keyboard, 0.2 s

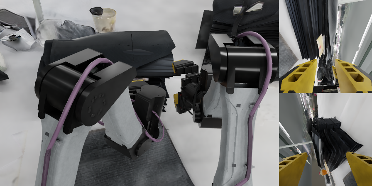R 117 598 756, -40 26 88, 9 97 -24, 94. L -4 568 664, -13 20 97, -4 -98 20, 42. Camera 742, 0 65 76, 100 -1 0

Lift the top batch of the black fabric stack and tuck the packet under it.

R> d5 r7 s9 k2 e2 l1 L> a6 r17 s11 k3 l1
